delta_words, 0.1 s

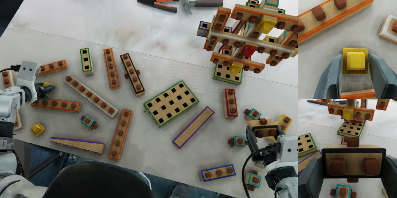R 288 544 141, -7 31 95, 100 0 7, 63. L -341 662 319, 16 77 61, 97 -1 -24, 31. Camera 687, 0 92 38, 100 0 0

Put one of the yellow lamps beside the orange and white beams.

R right 0 tipaway 0 close 41 L left 1 down 1 tipaway 0 close 31
